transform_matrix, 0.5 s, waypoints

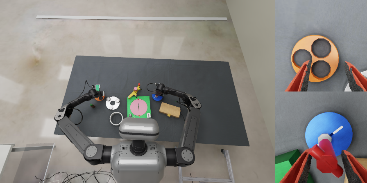R 501 -169 80, 16 -5 -99, -28 -96 1, 44. L 498 389 59, 35 5 -94, 11 -99 -1, 50. Camera 78 5 1225, 37 1 -93, 3 -100 0
right matrix: 0.947 -0.278 0.164 0.501 -0.273 -0.961 -0.053 -0.169 0.172 0.005 -0.985 0.080; gripper: 0.044
left matrix: 0.931 0.114 0.346 0.498 0.105 -0.993 0.046 0.389 0.349 -0.007 -0.937 0.059; gripper: 0.050

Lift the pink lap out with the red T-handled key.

right matrix: 0.948 -0.275 0.162 0.501 -0.269 -0.962 -0.055 -0.169 0.171 0.008 -0.985 0.078; gripper: 0.000
left matrix: 0.931 0.112 0.346 0.498 0.103 -0.994 0.045 0.389 0.349 -0.006 -0.937 0.059
